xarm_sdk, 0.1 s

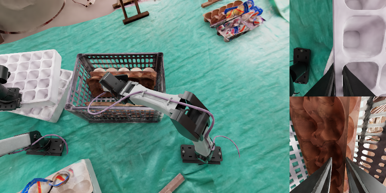R 337 17 141, 72 21 -66, 67 6 74, 31. L 173 504 160, -4 30 -95, 98 19 2, 13. Camera -20 -138 788, 38 4 -92, 5 -100 -2
right.set_servo_cartesian([336.8, 16.9, 141.0, 131.9, -5.5, 101.1])
right.set_gripper_position(299)
left.set_servo_cartesian([172.5, 504.2, 159.8, 178.9, -17.8, 101.0])
left.set_gripper_position(122)

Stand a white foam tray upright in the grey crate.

right.set_servo_cartesian([314.7, 9.3, 181.1, 139.3, -8.0, 99.7])
right.set_gripper_position(316)
left.set_servo_cartesian([174.2, 519.2, 201.2, 176.1, -26.0, 95.2])
left.set_gripper_position(0)
